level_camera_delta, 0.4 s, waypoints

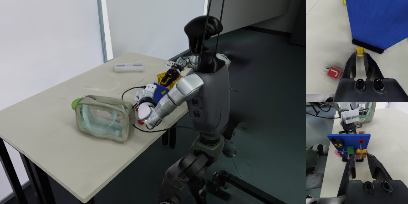R 60 660 1272, -63 47 -62, -70 0 71, 24. L 3 731 1185, 29 67 68, 92 1 -40, 14. Camera 760, 0 52 86, 100 0 0

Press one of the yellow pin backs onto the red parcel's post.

R500500500500500502484 L499449510500516499486
